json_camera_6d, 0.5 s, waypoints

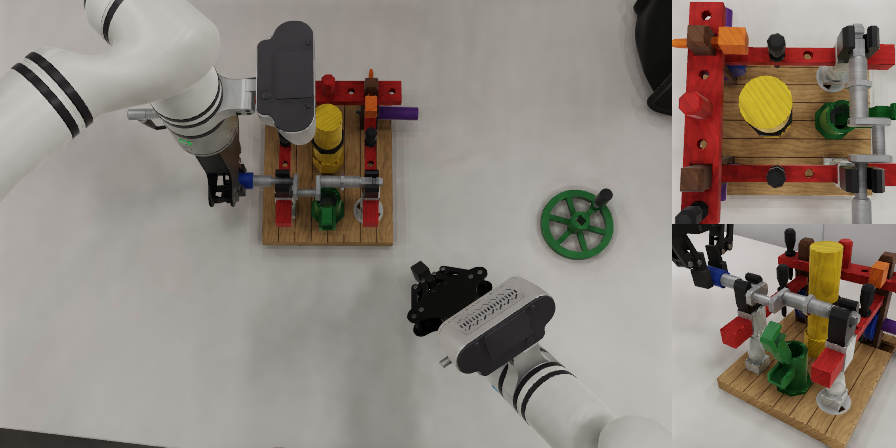R 90 52 983, -44 -46 78, 83 -53 15, 0. L -102 -45 949, 8 29 95, -1 96 -29, 16. Camera 1018, 0 -28 -96
{"right": {"position": [0.090, 0.052, 0.983], "rotation": [-0.343, -0.713, -0.612, 0.832, -0.533, 0.154], "gripper": 0.000}, "left": {"position": [-0.102, -0.045, 0.949], "rotation": [0.996, -0.016, -0.083, -0.009, 0.957, -0.289], "gripper": 0.016}}

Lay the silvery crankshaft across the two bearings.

{"right": {"position": [0.090, 0.051, 0.983], "rotation": [-0.342, -0.714, -0.611, 0.832, -0.532, 0.156], "gripper": 0.000}, "left": {"position": [-0.094, -0.044, 0.950], "rotation": [0.996, -0.016, -0.082, -0.009, 0.957, -0.290], "gripper": 0.000}}
